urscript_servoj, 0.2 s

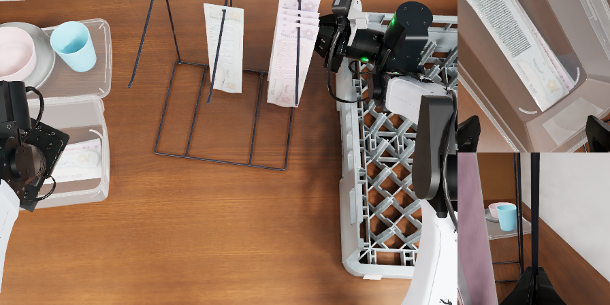R joints -4 136 85 50 -73 -3, 543 -125 172, 35 94 0, 93 -35 3, 4. L joints 7 79 64 -52 -9 -56, 311 309 173, 35 18 -92, 85 -46 24, 76. Camera 32 25 892, 36 -2 -93, -5 -100 0
servoj([-0.0687, 2.3679, 1.4792, 0.8685, -1.2778, -0.0541]) # right
rq_move(244) # right
servoj([0.1182, 1.3784, 1.1151, -0.9127, -0.1601, -0.9795]) # left
rq_move(51) # left

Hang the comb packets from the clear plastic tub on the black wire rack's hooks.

rq_move(255) # right
servoj([0.1955, 1.5374, 1.2983, -1.0214, -0.1064, -1.1126]) # left
rq_move(50) # left
